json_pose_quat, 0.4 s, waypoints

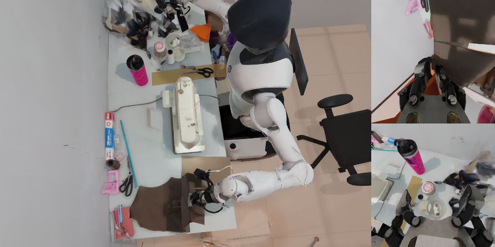R 462 -446 309, 77 33 -54, 38 -93 -2, 120. L 366 583 327, 72 15 -68, -70 24 -68, 9. Camera 382 546 1435, -2 -29 -96, -100 8 0
{"right": {"position": [0.462, -0.446, 0.309], "rotation": [0.099, -0.862, -0.165, -0.468], "gripper": 0.120}, "left": {"position": [0.366, 0.583, 0.327], "rotation": [0.352, -0.589, 0.702, -0.187], "gripper": 0.009}}

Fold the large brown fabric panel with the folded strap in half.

{"left": {"position": [0.398, 0.544, 0.328], "rotation": [0.363, -0.619, 0.676, -0.168], "gripper": 0.000}}
